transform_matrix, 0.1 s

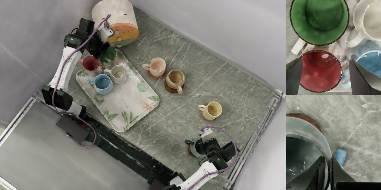R 256 -332 136, 48 41 -77, 83 -50 25, 5. L 328 365 239, 51 -16 -85, -32 -95 -1, 49. Camera -21 -125 1439, 22 15 -96, 56 -83 0
right matrix: 0.286 0.828 0.483 0.256 0.758 -0.504 0.415 -0.332 0.587 0.247 -0.771 0.136; gripper: 0.005
left matrix: 0.802 -0.319 0.505 0.328 -0.276 -0.948 -0.161 0.365 0.530 -0.010 -0.848 0.239; gripper: 0.049

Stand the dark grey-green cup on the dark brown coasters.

right matrix: 0.305 0.829 0.470 0.256 0.748 -0.513 0.421 -0.329 0.590 0.223 -0.776 0.121; gripper: 0.000
left matrix: 0.802 -0.320 0.504 0.328 -0.277 -0.947 -0.161 0.365 0.529 -0.010 -0.849 0.239; gripper: 0.050
